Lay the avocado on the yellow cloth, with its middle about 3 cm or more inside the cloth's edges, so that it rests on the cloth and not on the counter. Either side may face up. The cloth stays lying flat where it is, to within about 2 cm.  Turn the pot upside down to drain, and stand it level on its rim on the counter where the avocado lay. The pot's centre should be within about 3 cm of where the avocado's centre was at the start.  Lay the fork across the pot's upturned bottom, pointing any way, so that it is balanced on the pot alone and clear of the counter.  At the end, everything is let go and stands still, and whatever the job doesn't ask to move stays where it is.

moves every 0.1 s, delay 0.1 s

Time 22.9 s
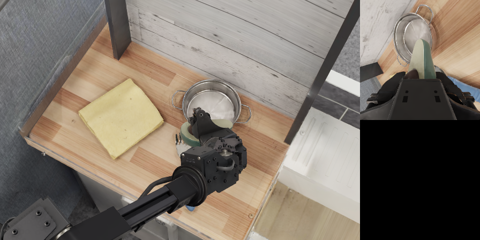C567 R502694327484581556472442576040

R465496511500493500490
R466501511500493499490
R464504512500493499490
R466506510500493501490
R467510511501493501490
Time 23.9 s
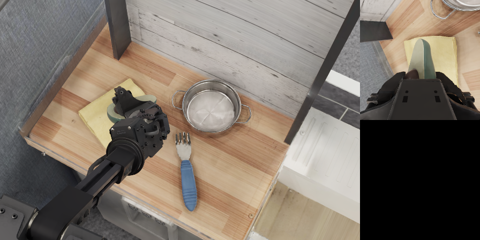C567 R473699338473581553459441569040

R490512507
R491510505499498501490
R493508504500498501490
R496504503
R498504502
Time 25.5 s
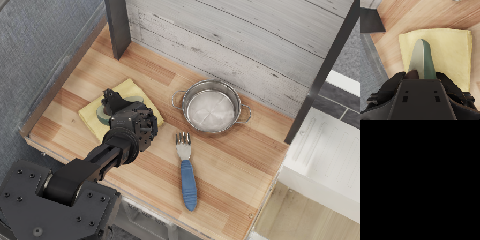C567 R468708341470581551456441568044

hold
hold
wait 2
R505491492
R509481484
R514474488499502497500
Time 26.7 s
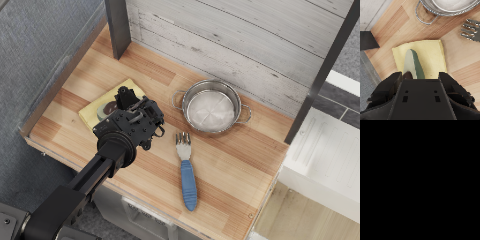C567 R477700336489590542461457581050

R503500507494509486500
R503498507494509487500
R502498507494509487500
R504498508494509486500
R504499508494509486500
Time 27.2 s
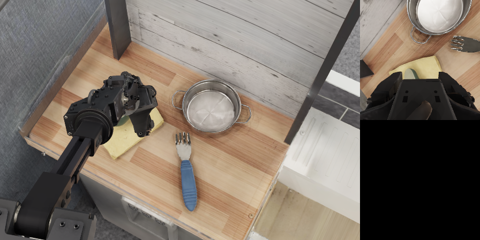C567 R481699340521592532471474592050

R504501507494509486500
R504501507494509486500
R504500508494510485500
R504501507494510485500
R504501508495510485500
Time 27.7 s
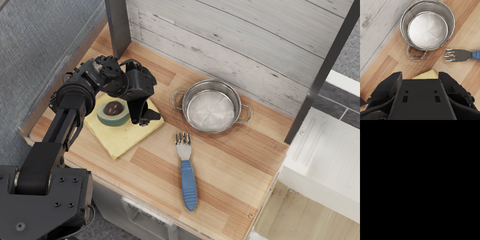C567 R486699343549586515487490599050

R505501507496510485500
R505502507496510485500
R505502507496510484500
R505502508496510484500
R501502505497505491500
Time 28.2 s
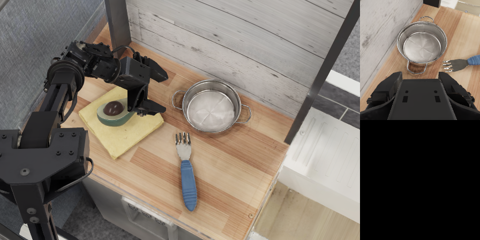C567 R490699345571570496506499600050

R502502504498504492500
R504500504499507488500
R503501505499506489500
R502503504498506489500
R502504503498507487500
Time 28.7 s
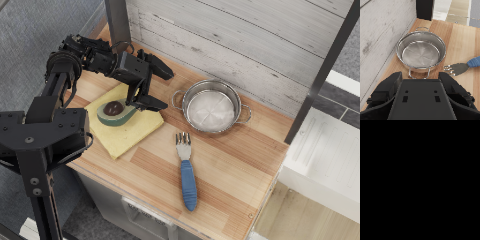C567 R491701347581556485518501598050

R501504503499505489500
R500502502499502494500
hold
R499496501
R499497501
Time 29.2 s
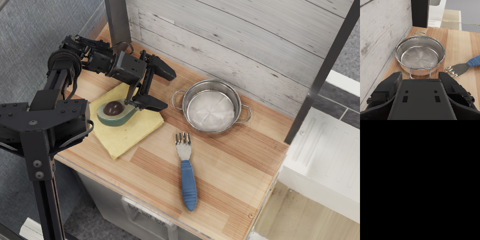C567 R492702348586546478524501597050

R500497501
R500497501
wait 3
R505505498
R509509497
R511510496
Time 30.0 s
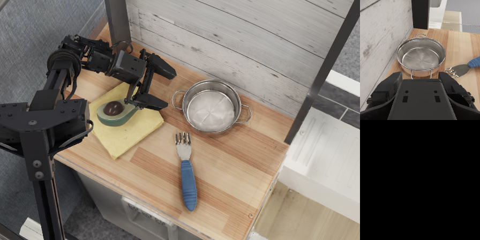C567 R492702348587545479523499597050

R509511496
R509509495
R508507495
R508507496
R509507496
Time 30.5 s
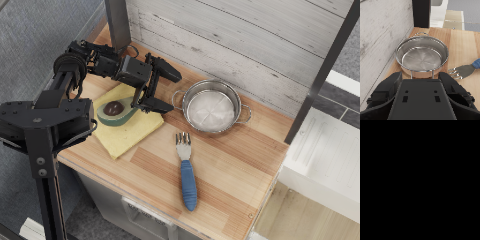C567 R495705348587545480523499597050

R509508496
R507507496
R505505496
R504504497
R504504497500500501460
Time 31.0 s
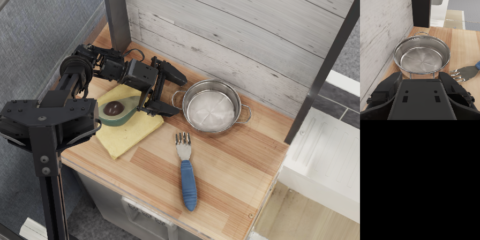C567 R497706347587545480523499597050

R503503497500501501460
R503502498499501500464
R503502498499501501467
R503502498499500501467
R502502498500501500467
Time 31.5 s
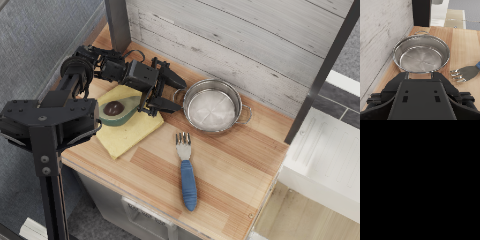C567 R497707347587545480523499597034

R502501498
R501501499
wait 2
R498489496
R495479493
R495469489498494500490
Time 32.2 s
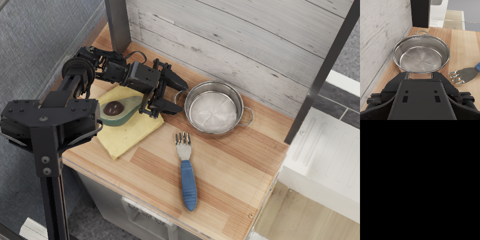C567 R498706345587545479523500597034

R495460488499488500490
R501460479499485499490
R507462474499484498490
R510468471499486498490
R513473473500487498490
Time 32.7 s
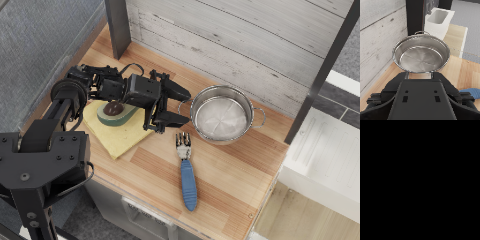C567 R500691334590543494505505600034

R510481481500491499490
R513486483500493499490
R517489483500491498490
R512491488479486497490
R505493495460480495490
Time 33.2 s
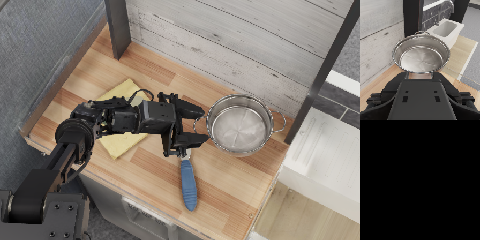C567 R507685324591541508485515598034

R500497501456477496490
R499497503455477496490
R500496502455478496490
R500497502456478496490
R499498501456478496490
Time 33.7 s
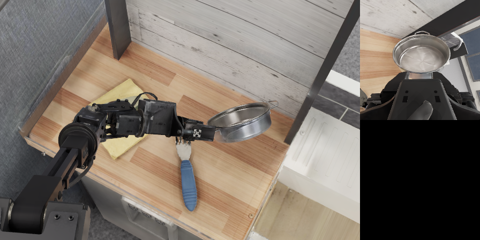C567 R508684323591541510459583538034

R499497501455478496490
R499497502455478497490
R499498502455478497490
R499497503456478496490
R499496503456478496490
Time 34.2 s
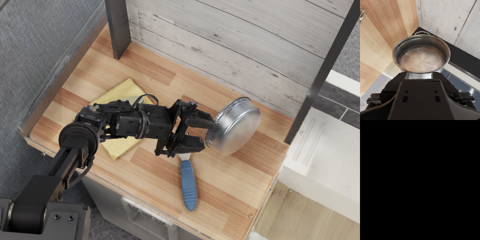C567 R508683323590543510470576443034

R499497502456478496490
R499497503456478496490
R499498502463482497490
R499497502472486497490
R511499501485489497490
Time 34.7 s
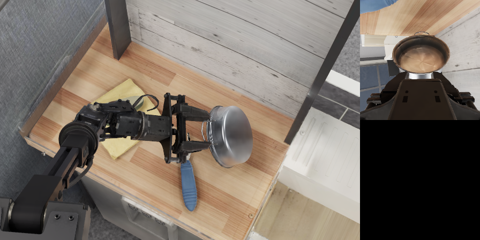C567 R508684325589545511506511401034

R523500499496490497490
R528505505498492497490
R528509510498496498490
R508517507499498502490
R489522500499500505490
